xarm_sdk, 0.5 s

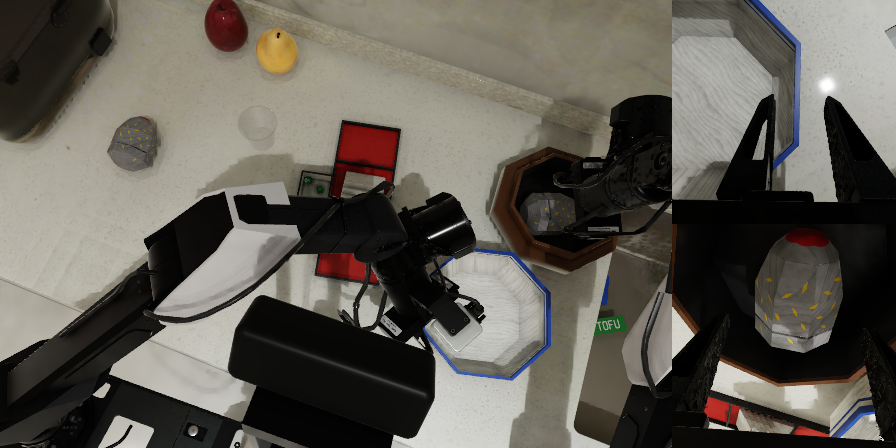R 485 -266 97, 14 5 -99, -93 -33 -15, 80. L 231 -126 111, -38 -60 -70, -84 54 0, 29. Camera 156 0 781, 27 8 -96, 32 -95 1
right.set_servo_cartesian([484.8, -265.7, 97.3, -171.4, -0.3, -70.6])
right.set_gripper_position(673)
left.set_servo_cartesian([231.4, -126.1, 111.2, 179.8, -45.4, -122.3])
left.set_gripper_position(247)

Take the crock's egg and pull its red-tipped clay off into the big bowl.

right.set_servo_cartesian([489.6, -265.9, 56.1, -170.4, -0.9, -71.1])
right.set_gripper_position(667)
left.set_gripper_position(251)
